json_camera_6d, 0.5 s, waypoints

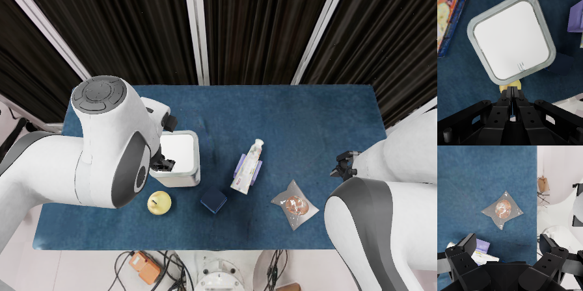R 264 109 564, 0 38 92, -6 92 -38, 85. L -158 50 636, -1 36 93, 92 36 -13, 1. Camera 864, 0 -37 -93
{"right": {"position": [0.264, 0.109, 0.564], "rotation": [0.998, 0.056, -0.022, -0.060, 0.922, -0.383], "gripper": 0.085}, "left": {"position": [-0.158, 0.050, 0.636], "rotation": [0.381, -0.861, 0.337, 0.925, 0.359, -0.126], "gripper": 0.001}}

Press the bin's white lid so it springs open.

{"right": {"position": [0.264, 0.109, 0.564], "rotation": [0.998, 0.056, -0.022, -0.060, 0.922, -0.383], "gripper": 0.085}, "left": {"position": [-0.129, 0.033, 0.664], "rotation": [-0.046, -0.926, 0.375, 0.999, -0.044, 0.012], "gripper": 0.000}}
